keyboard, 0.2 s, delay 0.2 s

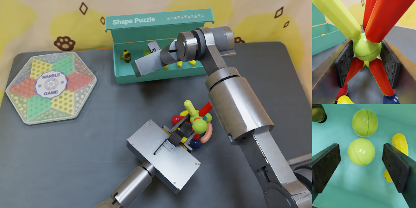R -17 618 434, -24 85 47, 89 0 45, 52. L 99 561 204, 66 19 72, 74 1 -68, 33. Camera 647, -1 91 41, 100 1 0

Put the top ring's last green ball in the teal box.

R> d9 r32 s21 q3 L> x7
